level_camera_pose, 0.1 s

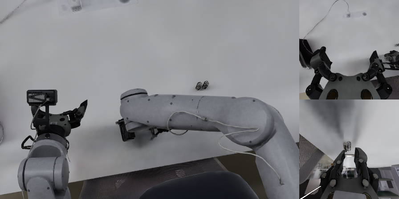R 49 1225 220, 33 94 8, -25 0 97, 29. L -239 1044 232, -1 58 81, 100 -2 3, 121. Camera 1272, 0 97 22, 100 0 0
R512806305533594508475500597029 L440761308499558581600498503121

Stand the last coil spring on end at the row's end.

R513808305533594508475500597027
